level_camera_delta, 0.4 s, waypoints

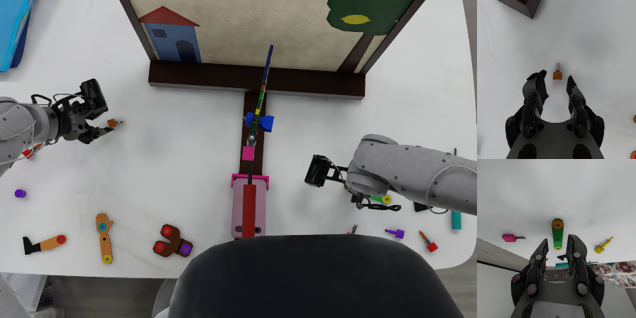R 288 1033 108, 15 99 -6, 35 0 94, 36. L -326 1031 267, 54 80 25, 42 0 -91, 36. Camera 1072, 0 99 17, 100 0 0

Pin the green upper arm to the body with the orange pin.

R503524499500500500501 L503524500500503501499
